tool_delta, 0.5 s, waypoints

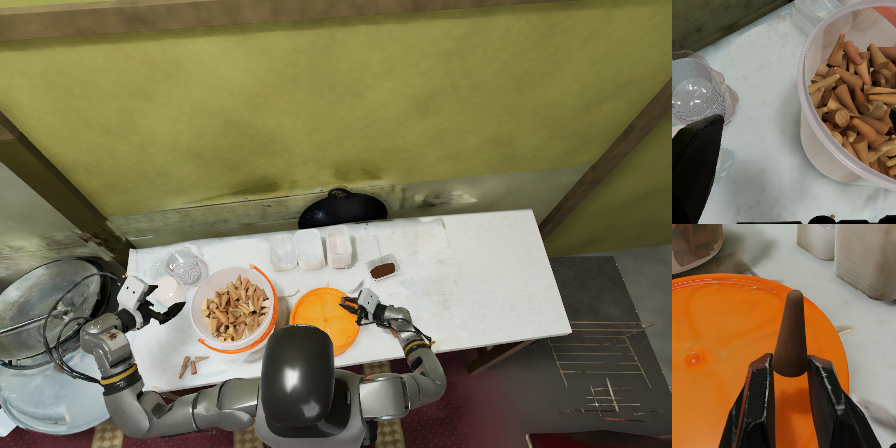R 22 1064 374, -85 35 38, 42 2 91, 16. L -395 847 313, 41 59 69, 88 -5 -48, 82. Camera 1114, 0 86 52, 100 0 0

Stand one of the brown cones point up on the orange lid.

R493502503501499499497 L500500500
